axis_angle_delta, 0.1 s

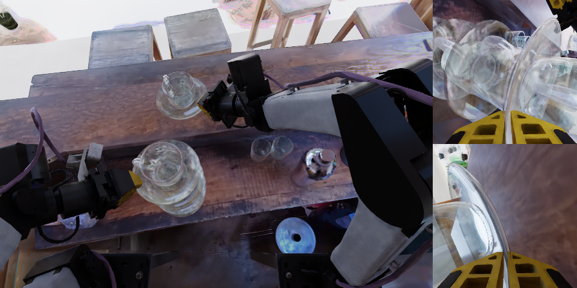R 397 31 188, 38 68 -63, -35 -53 -78, 2. L 173 161 241, 39 -72 -57, 31 -48 82, 3. Camera 57 -1 708, 40 -1 -92, 0 -100 1

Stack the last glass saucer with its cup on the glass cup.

right position: 0.7 0.5 1.2; rotation: 0.53 -0.83 0.16 3.2; gripper: 0.0
left gripper: 0.0
